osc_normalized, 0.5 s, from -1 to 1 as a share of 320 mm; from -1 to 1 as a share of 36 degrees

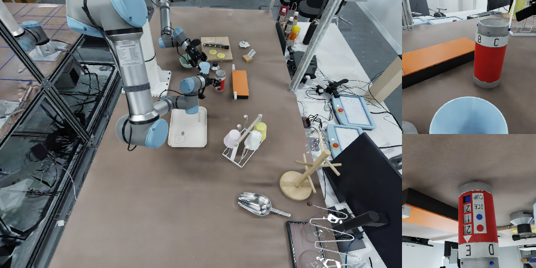R 441 -90 143, 49 76 -43, -84 54 1, 87. L 366 115 67, 64 -56 -52, -65 -76 0, 74. Camera 413 -1138 1000, -3 58 -81, 100 6 0

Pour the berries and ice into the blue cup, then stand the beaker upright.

[-0.001, 0.001, -0.002, 0.000, 0.000, 0.000, -1.00, 0.000, 0.001, -0.004, 0.000, 0.000, 0.000, -1.00]
